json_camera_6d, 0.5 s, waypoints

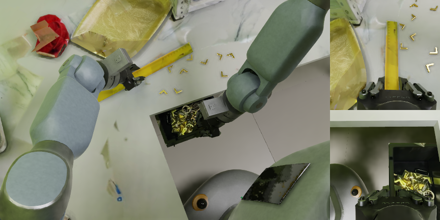R 91 77 1082, -36 41 84, -34 -89 29, 10. L -74 -111 1051, 38 -12 92, 50 86 -9, 31. Camera 978, 0 -31 -95
{"right": {"position": [0.091, 0.077, 1.082], "rotation": [-0.866, 0.181, -0.466, -0.344, -0.893, 0.291], "gripper": 0.010}, "left": {"position": [-0.074, -0.111, 1.051], "rotation": [0.776, -0.499, -0.386, 0.504, 0.858, -0.095], "gripper": 0.031}}

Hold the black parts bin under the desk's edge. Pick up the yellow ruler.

{"right": {"position": [0.091, 0.077, 1.082], "rotation": [-0.865, 0.183, -0.468, -0.347, -0.891, 0.292], "gripper": 0.000}, "left": {"position": [-0.069, -0.083, 1.042], "rotation": [0.815, -0.408, -0.412, 0.397, 0.911, -0.115], "gripper": 0.000}}
